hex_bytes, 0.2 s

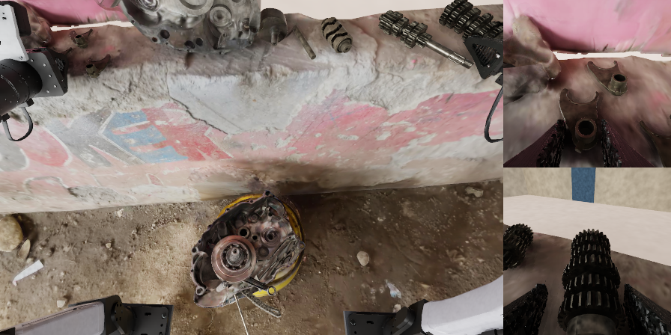R 426 342 438, -50 12 86, 86 -2 51, 67. L -358 336 379, -5 46 89, 100 -1 6, 33. Camera 705, -2 90 44, 100 2 0

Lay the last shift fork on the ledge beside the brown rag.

8098007F97FB7F980145D8118027F58058057FBA2F
